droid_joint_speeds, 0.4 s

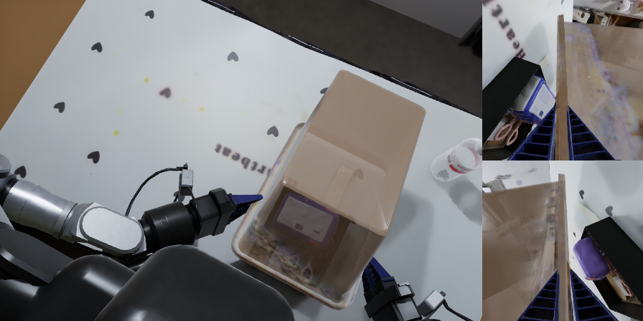R joints 26 -28 -16 -112 -108 57 -69, 292 -233 157, 71 62 -34, -43 0 -90, 16. L joints -22 56 -77 -131 -50 43 -101, 296 7 156, 73 -59 -36, 43 -1 90, 16. Camera 149 -32 1105, 21 11 -97, 45 -89 0

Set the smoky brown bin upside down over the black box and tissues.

[-0.03, 0.09, 0.01, 0.15, -0.08, 0.05, -0.26, 1.00, 0.09, -0.07, 0.00, 0.16, -0.28, -0.06, -0.13, 1.00]
